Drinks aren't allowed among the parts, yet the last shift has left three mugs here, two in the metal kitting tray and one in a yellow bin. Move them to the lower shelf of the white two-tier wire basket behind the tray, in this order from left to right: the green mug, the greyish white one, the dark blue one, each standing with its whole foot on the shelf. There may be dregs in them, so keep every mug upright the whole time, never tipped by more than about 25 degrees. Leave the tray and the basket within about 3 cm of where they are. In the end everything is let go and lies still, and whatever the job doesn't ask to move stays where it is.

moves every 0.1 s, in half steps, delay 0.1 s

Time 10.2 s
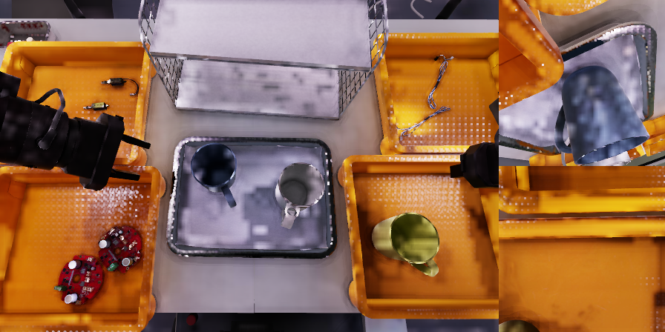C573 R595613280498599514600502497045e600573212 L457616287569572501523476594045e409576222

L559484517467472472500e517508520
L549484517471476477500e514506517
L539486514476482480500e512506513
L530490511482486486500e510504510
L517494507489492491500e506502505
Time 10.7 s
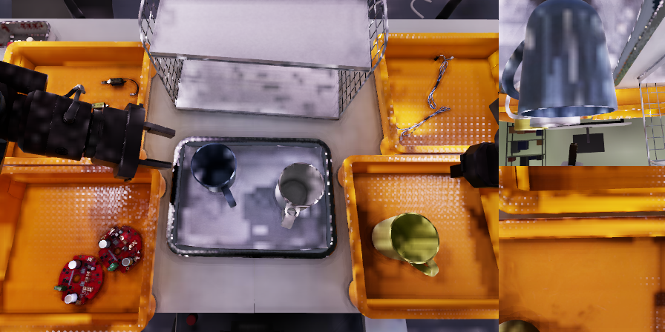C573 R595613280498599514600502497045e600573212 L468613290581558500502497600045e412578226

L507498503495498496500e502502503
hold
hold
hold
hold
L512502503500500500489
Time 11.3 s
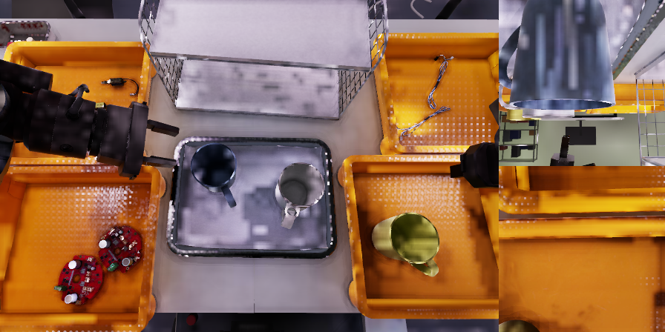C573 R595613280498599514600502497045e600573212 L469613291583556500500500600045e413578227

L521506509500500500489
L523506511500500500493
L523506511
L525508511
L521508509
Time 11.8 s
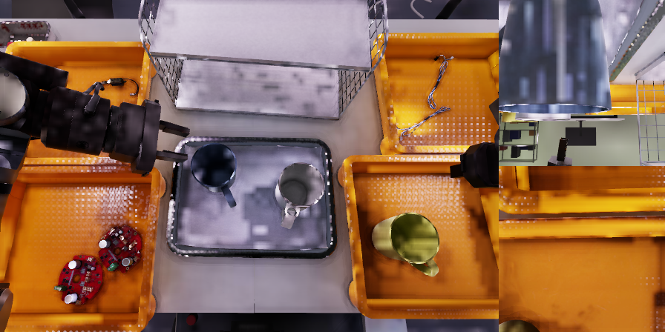C573 R595613280498599514600502497045e600573212 L475614293583556500500501600035e416579229

L519508509
L521512509
L517508507
L517510507
L519512509
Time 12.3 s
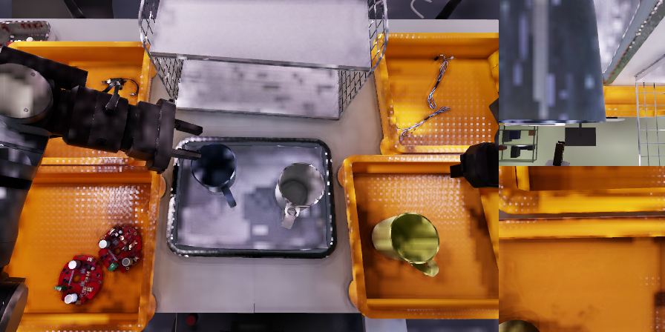C573 R595613280498599514600502497045e600573212 L479617295583556500500501600035e418580231

L515510507
L512510506
L512512506
L514512505
L512512506
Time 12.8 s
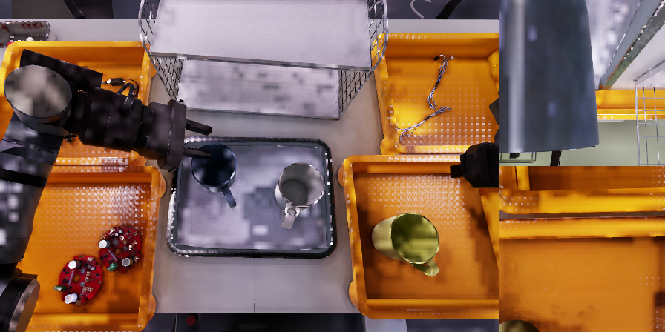C573 R595613280498599514600502497045e600573212 L483620296583556500500501600035e421581232

L511512505
L510512503
L507510503
L505508504
L505508504
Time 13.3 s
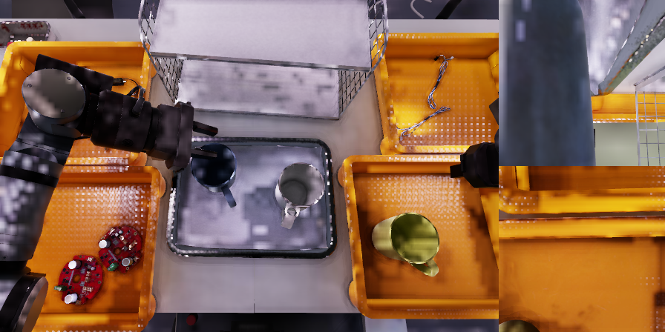C573 R595613280498599514600502497045e600573212 L485623297583556500500501600035e423581233

L505508504
L504508502
L504508502
L504508502
L504504502
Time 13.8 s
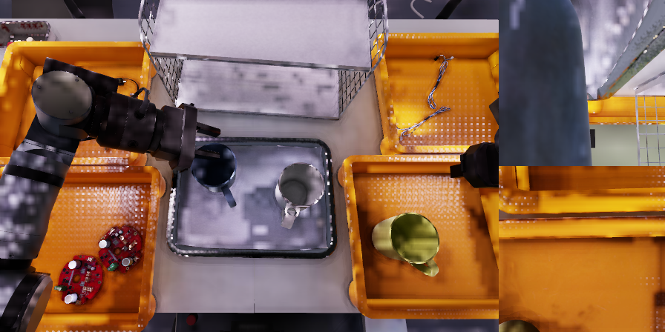C573 R595613280498599514600502497045e600573212 L487625297583556500500501600035e424582234

L501504502
L501504502
L501506502
L503504500
L501504502
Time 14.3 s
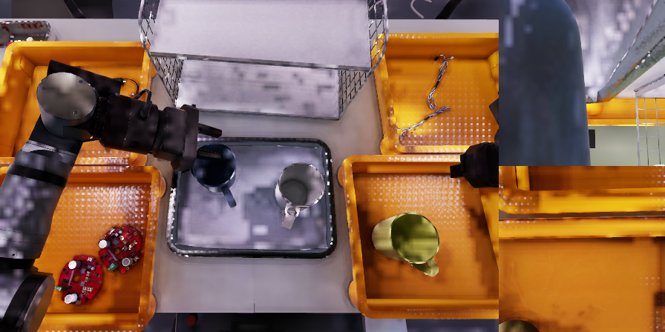C573 R595613280498599514600502497045e600573212 L487626297583556500500501600035e424582234

L501504502
L501506502
L503506500
L501506502
L501504502
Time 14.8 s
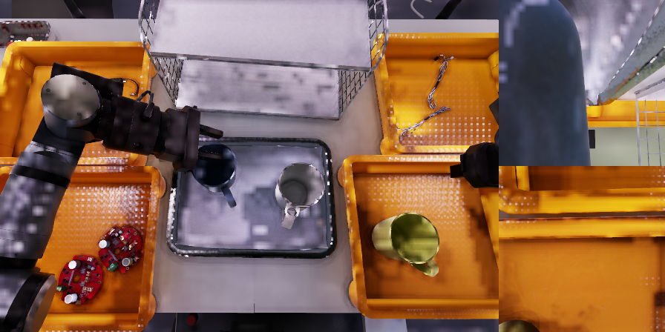C573 R595613280498599514600502497045e600573212 L487627297583556500500501600035e425582234

L502504503
L501504502
hold
hold
hold
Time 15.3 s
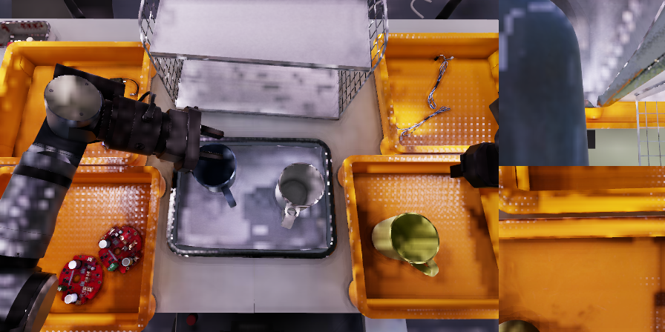C573 R595613280498599514600502497045e600573212 L488628297583556500500501600035e425582234

hold
L500500500500500500465
L500500500500500500465
L500500500500500500479
L500500500500500500490
L500500500500500500490
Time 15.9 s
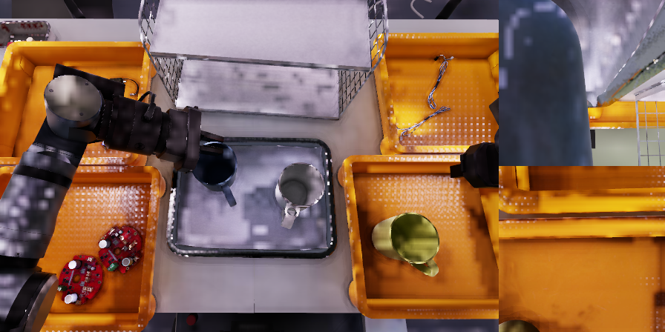C573 R595613280498599514600502497045e600573212 L488628297583556500500501600011e425582234

L500500500500500500490
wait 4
L500488500
L501476502
L500476500
L498476501500496500491
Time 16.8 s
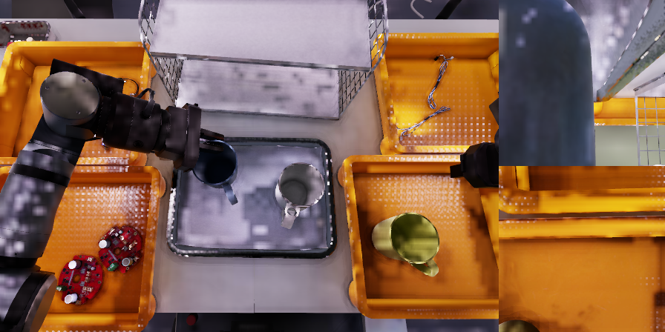C573 R595613280498599514600502497045e600573212 L488625297583556500500500600010e425582234

L498474501500492500491
L500478500503494500491
L500478500500490500491
L500472503500484500491
L500478503502488499491
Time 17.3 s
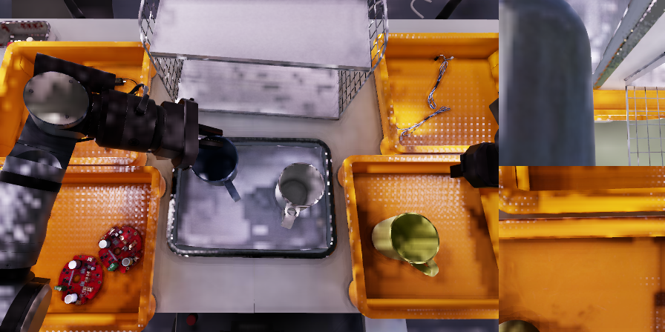C573 R595613280498599514600502497045e600573212 L488618298582556508491500600010e424582230

L500478500500488500491
L501474502500482500491
L503478500502488499491
L501480502499488498491
L501474504500482500491
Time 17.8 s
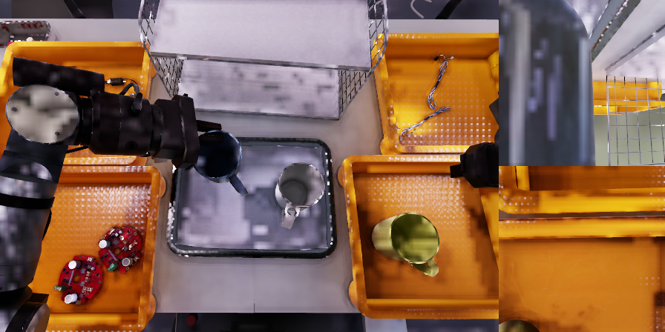C573 R595613280498599514600502497045e600573212 L488614298581556516481500598010e424583225

L502480503502488499491
L503480500500488500491
L501474504500484500491
L504478502502490499491
L502480503499488498491
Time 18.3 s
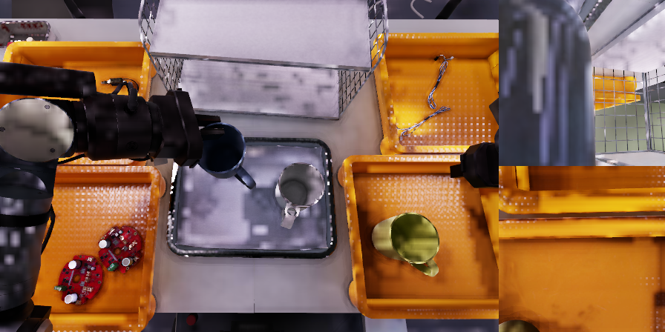C573 R595613280498599514600502497045e600573212 L489608299578556526468500595010e425584221

L504474505499482498491
L502480503502488499491
L502482503502488499491e492498489
L502476506500482500491e492498489
L505472504500482500491
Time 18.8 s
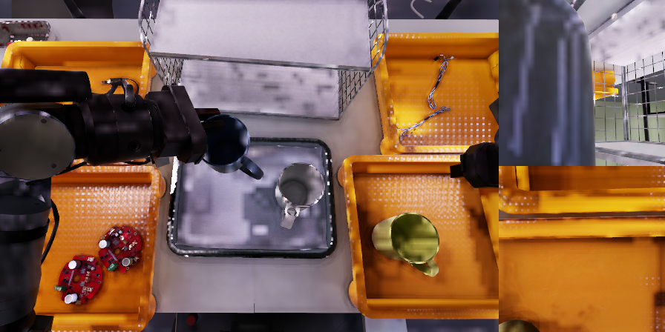C573 R595613280498599514600502497045e600573212 L489602301574556538454500589010e426585217

L506472505500480500491
L508472504502480499491
L508474504502482499491e501500492
L506486501499490498491e492498499
L502494499
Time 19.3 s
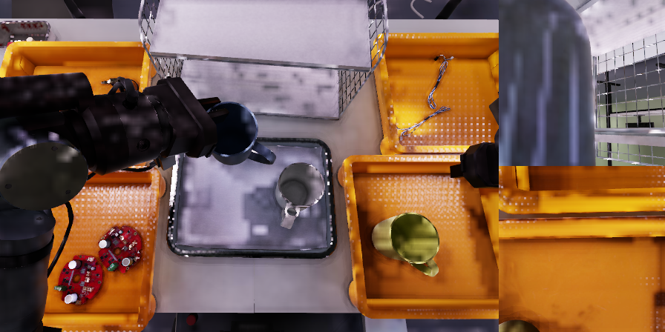C573 R595613280498599514600502497045e600573212 L490597303567556549441500581010e428585215

hold
hold
L501500502500498500491e501500502
L504508505496494501491e505502504
L507520510491490501491e509502506
L511530515490484503491e513504511
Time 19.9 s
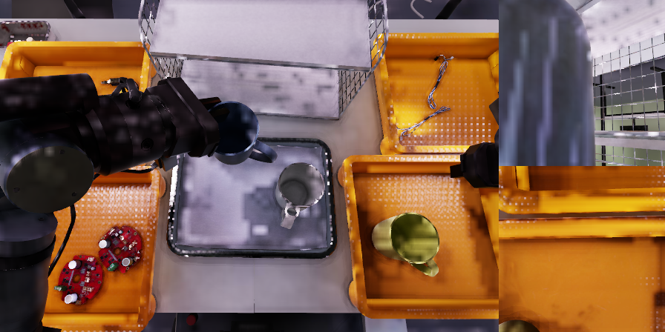C573 R595613280498599514600502497045e600573212 L491599304564558550437502578010e429586215

L514536519487480502491e515504511
L518540522487476502491e518504514
L519542523488474504491e521504515
L522542521490472503491e523504515
L526538523492472503491e524504517
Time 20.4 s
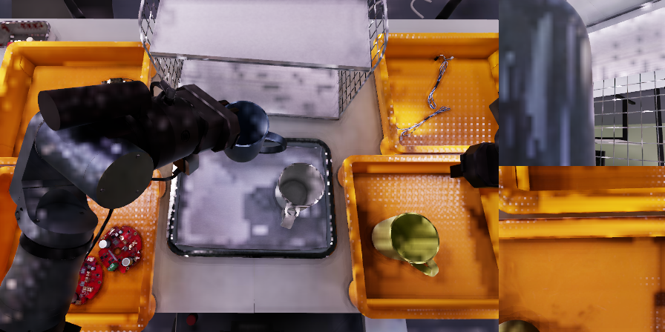C573 R595613280498599514600502497045e600573212 L494610309549566556420509560010e433587219

L530534521496472505491e527504520
L532524521501472504491e528504519
L537516520506474501491e527502517
L540508518510478500491e526502516
L541500515512480499491e526500516
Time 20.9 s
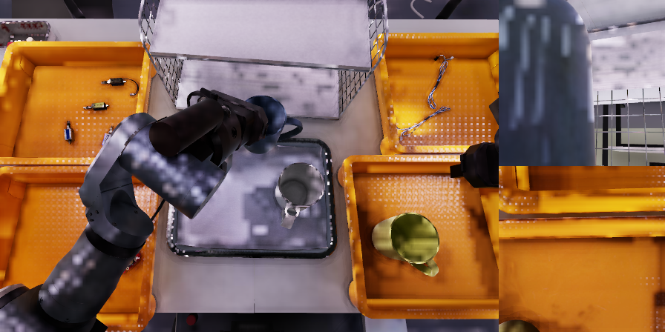C573 R595613280498599514600502497045e600573212 L500616314533567567408506539010e439587223

L542492514515484497491e523500515
L543484511518488497491e522500514
L542482507516490496491e521500512
L541480505515494494491e517500510
L534482503514496495491e513500508
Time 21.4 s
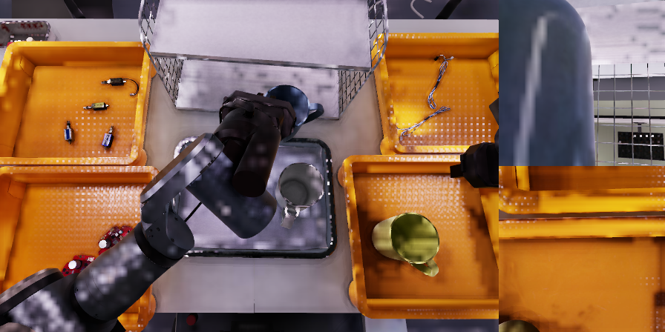C573 R595613280498599514600502497045e600573212 L510614317525556579404505527010e445587226

L526484501512498496491e510500507
L517490500508500497491e506500505
L508496501e504500502
L503498500
hold
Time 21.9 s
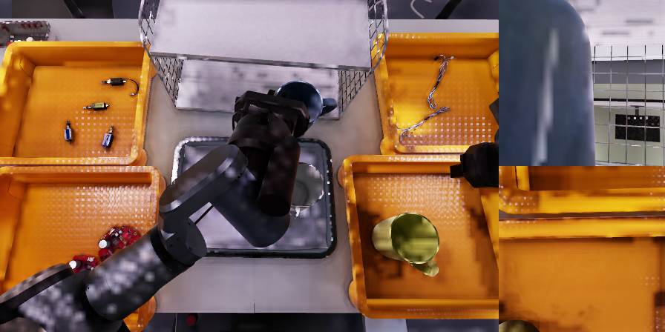C573 R595613280498599514600502497045e600573212 L514611318525550583403506525010e447587227

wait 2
L503504510
L505510521
L506512518
L506510518
L506514523
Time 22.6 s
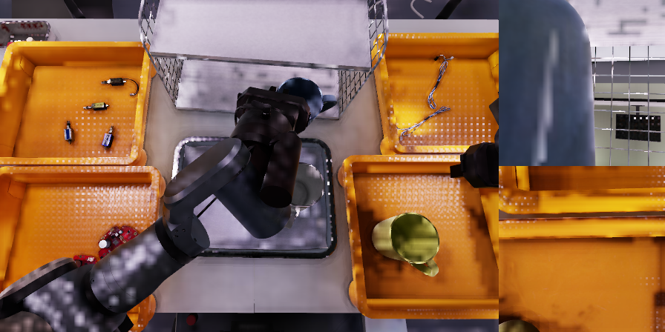C573 R595613280498599514600502497045e600573212 L515613321525550583403505526010e448587229

L504510519
L504510519
L506512523
L504510519
L506510518
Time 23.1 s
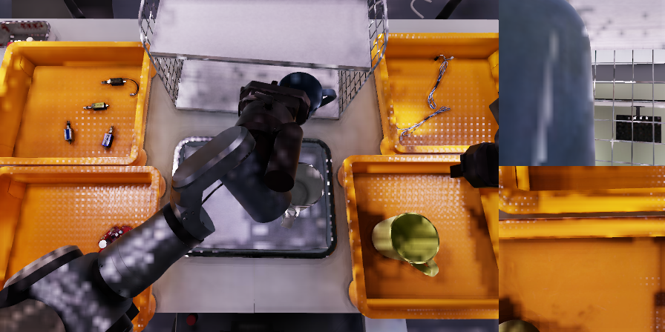C573 R595613280498599514600502497045e600573212 L516616326525550583403505526010e450586233

L506512523
L506510518
L504508516
L506510518
L504510519
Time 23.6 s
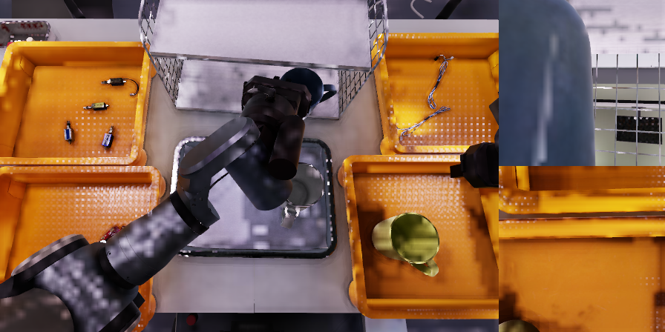C573 R595613280498599514600502497045e600573212 L517619330525550583403505526010e452585236

L506508518
L504506516
L503506515
L504506512
L504506512
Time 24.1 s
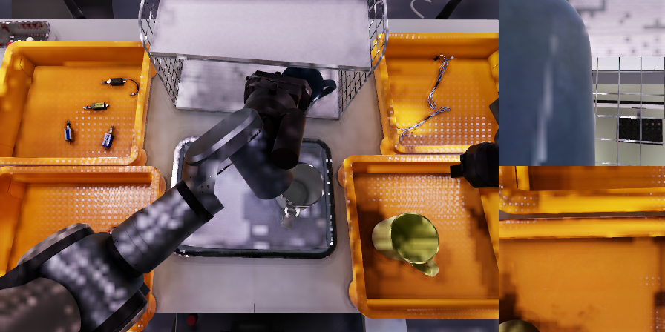C573 R595613280498599514600502497045e600573212 L518621334525550583403505526010e454584239

L504504512
L503504510
L504504509
L503504508
L501502509
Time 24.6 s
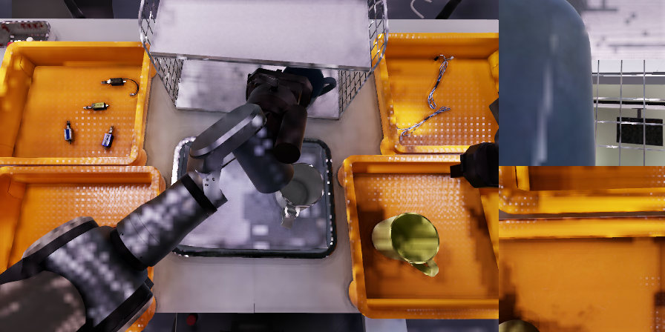C573 R595613280498599514600502497045e600573212 L519623337525550583403505526010e455583241

L500502507
L502502506e513500498
L504502505e515500497
L502504503
L500506503
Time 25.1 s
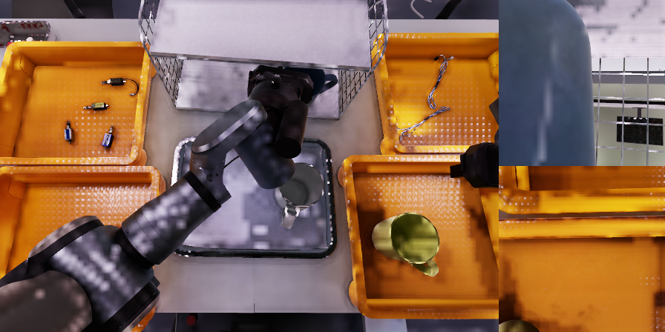C573 R595613280498599514600502497045e600573212 L519623338525550583403506525010e457583241

L501502504
L502502506
L502502506
L501502504
L501502504
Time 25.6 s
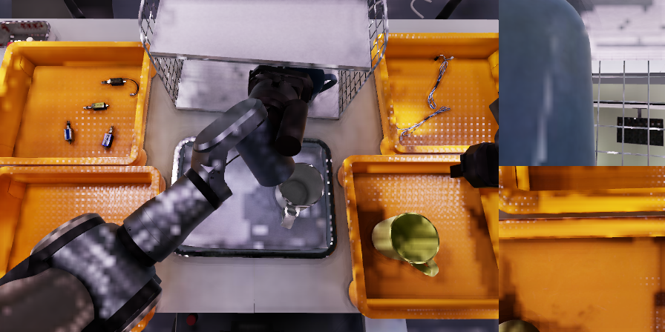C573 R595613280498599514600502497045e600573212 L520624340525550583404506526010e458582242

L501504504
L501504504
L500506503
L498506501
L498506501
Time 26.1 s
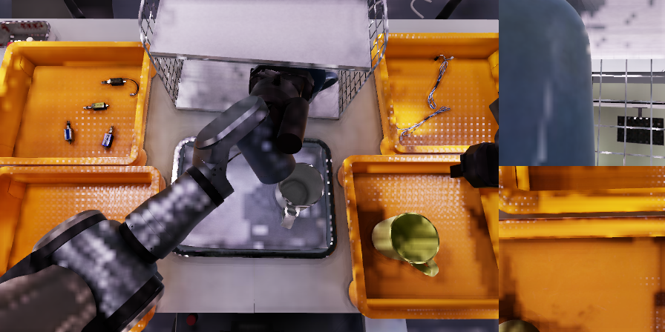C573 R595613280498599514600502497045e600573212 L520624341525549583404506526010e459582243

L497506500
L497504500
L497504500
L496504498
L496504498
L497504500
L499504498
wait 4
L499502498498498501528
L499502498498498501528
L503498500500500500521
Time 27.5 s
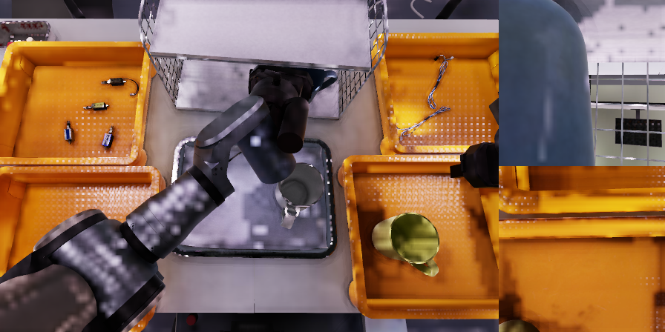C573 R595613280498599514600502497045e600573212 L519625340524551583403505525033e459582243

L504494502
L504494502
L502496503
L501496502
hold
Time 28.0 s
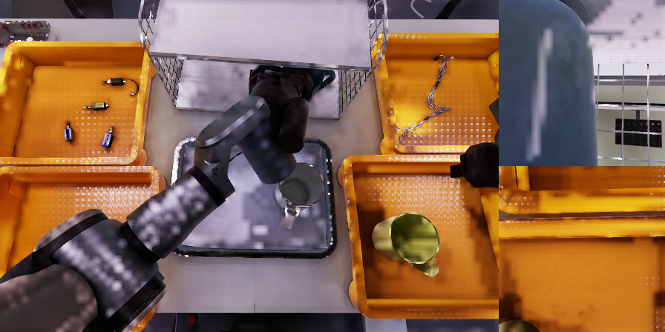C573 R595613280498599514600502497045e600573212 L520624341524550583403505525036e459582243

hold
L503498500
L506496501
L506492498
L505490494
L501488484
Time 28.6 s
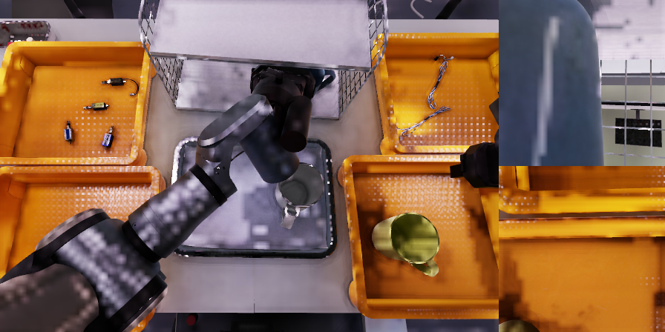C573 R595613280498599514600502497045e600573212 L521623341524550583403505525036e459582242

L497488475
L492490476
L492490476
L491490474
L493488473
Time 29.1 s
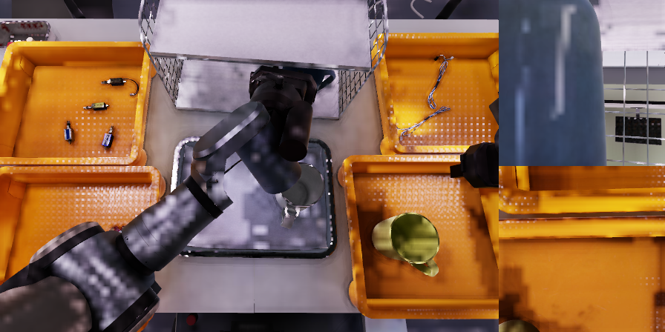C573 R595613280498599514600502497045e600573212 L520619335524550583403505525036e456584238

L495492479
L495492479
L494490477e478504494
L494488475e475504493
L496492484
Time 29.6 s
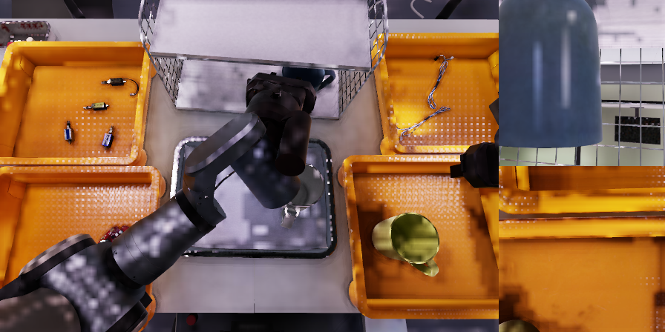C573 R595613280498599514600502497045e600573212 L518616329524550583403505525036e453585235

L497492482
L492490479
L494488477
L494488477
L494486475
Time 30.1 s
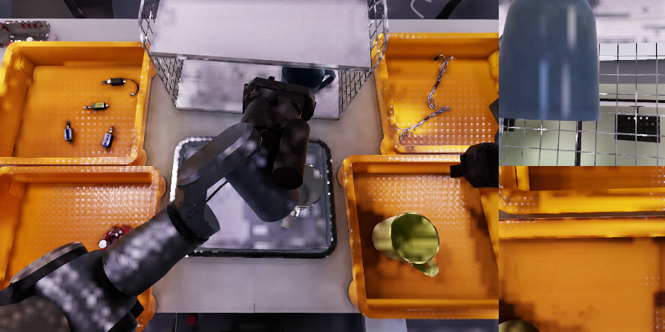C573 R595613280498599514600502497045e600573212 L517613324524550583403505525036e450586232

L495490479
L493490480
L494488477e483502493
L496490484e484500499
L498496494
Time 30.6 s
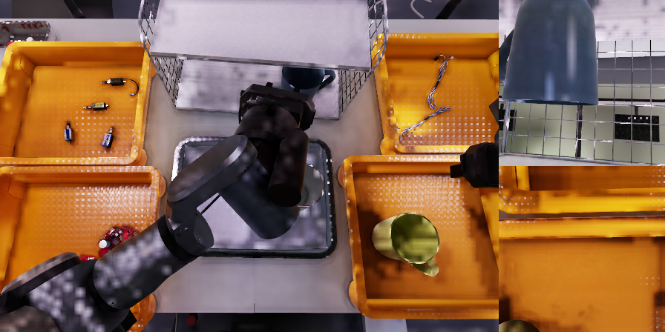C573 R595613280498599514600502497045e600573212 L516610320524550583403505525036e448587230

hold
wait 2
L499502496e496500498
L497506492498504501500e493502493
L494514485494508505500e488502487
L490522475489512505500e483504480
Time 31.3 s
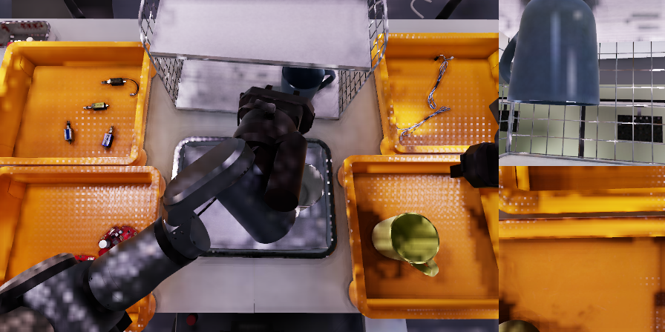C573 R595613280498599514600502497045e600573212 L516611318525551582404505527036e446587229

L488524467489516505500e479504474
L485526459489518505500e475504469
L486524453487522507500e473502465
L485520449489526505500e472502461
L486514446490526503500e470500458
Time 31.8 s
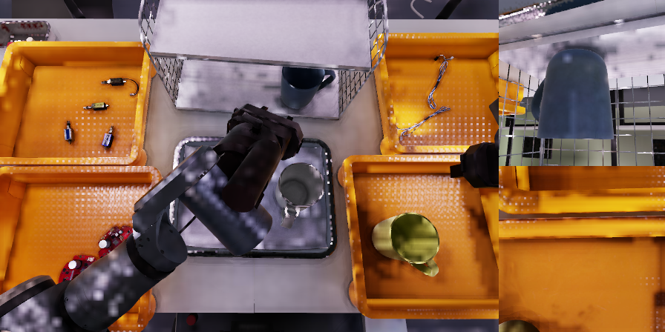C573 R595613280498599514600502497045e600573212 L513616308536561571410503544036e441587222

L487510441491528501500e468498456
L491502440496530501500e468496456
L491496440499530498500e469494453
L491486440500530497500e470492455
L491480443503528498500e471490457
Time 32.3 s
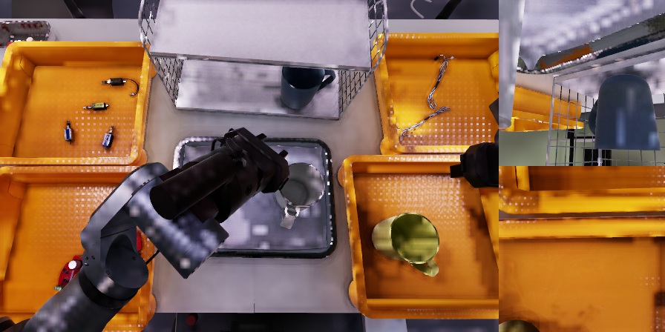C573 R595613280498599514600502497045e600573212 L512617293554564555426504567036e433586212

L493476446505526496500e475488459
L494476450506524495500e476488460
L496474456508522494500e477488465
L496474464508518494500e482488471
L496478471508514497500e485490476
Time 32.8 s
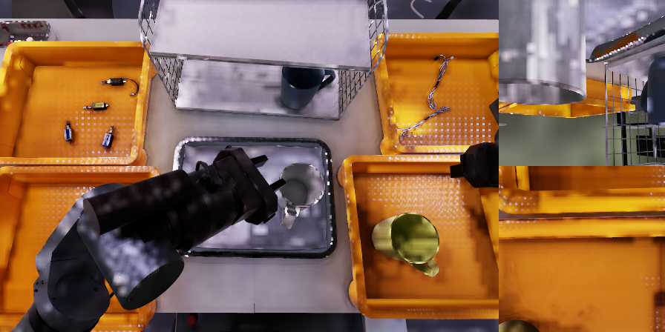C573 R595613280498599514600502497045e600573212 L511609279569558544445502584036e427584202

L496484478506510498500e490492483
L498490487503506498500e495496489
L496496495e498498494
hold
hold
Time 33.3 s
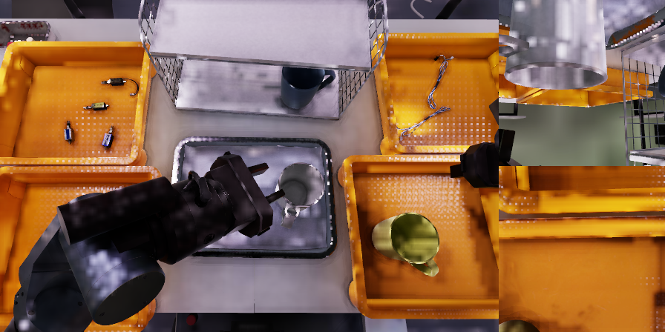C573 R595613280498599514600502497045e600573212 L511607276572556542450500586036e425582199

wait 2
L506506508
L513514515
L514514517
L514514517
L516514518
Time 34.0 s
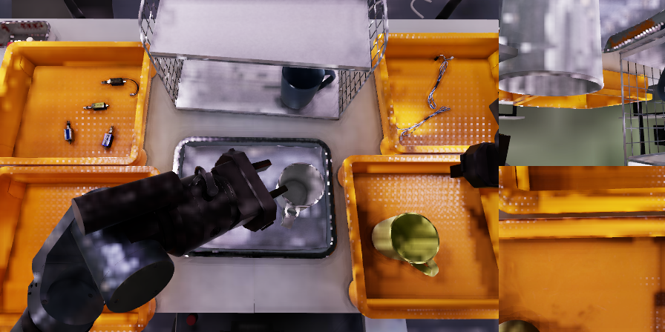C573 R595613280498599514600502497045e600573212 L513610279572556542449500586036e427583202

L515512514
L515514514e499504526
L516518516e498504528
L511514512
L511514512
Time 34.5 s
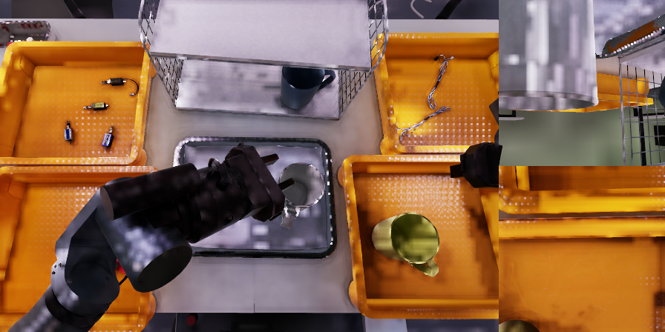C573 R595613280498599514600502497045e600573212 L516613282572556542450500586036e428585206

L513518515
L513514511
L510512507
L511516509e495502521
L511516509e495500523
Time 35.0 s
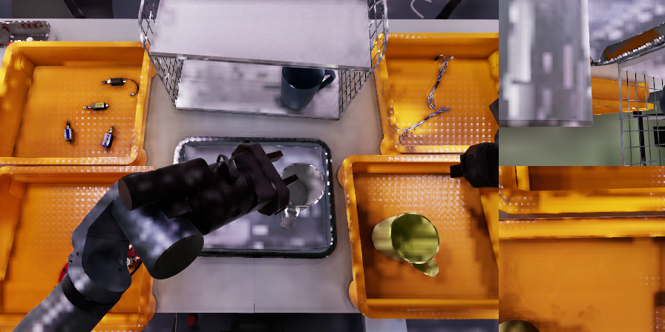C573 R595613280498599514600502497045e600573212 L519617285572556542449501586036e430586209

L507514507
L506514505
L506514505
L507512507
L506510505
